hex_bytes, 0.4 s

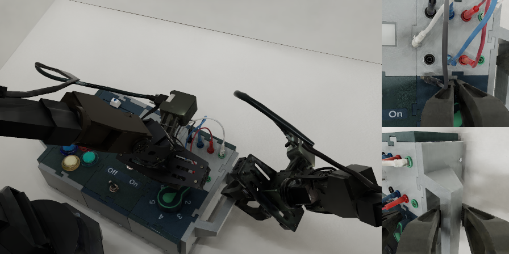R 77 724 345, -57 75 32, 66 66 -37, 22. L -23 688 361, 27 95 18, 87 -16 -46, 0. Camera 795, 0 83 56, 100 0 0

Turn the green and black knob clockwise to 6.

7F67FA808800800800FFF63D9497B87AF71B955FFF
